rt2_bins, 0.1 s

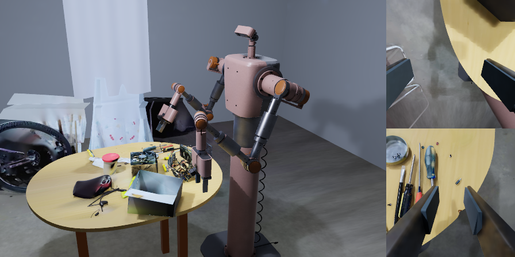R 431 -355 106, 54 10 -84, 21 -98 2, 30. L 443 405 107, -2 -1 -100, 0 -100 1, 78. Camera 950 1673 872, -32 -88 -34, -94 35 0

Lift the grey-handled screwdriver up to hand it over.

0 134 137 119 125 144 134 160 128 128 128 128 128 128 0
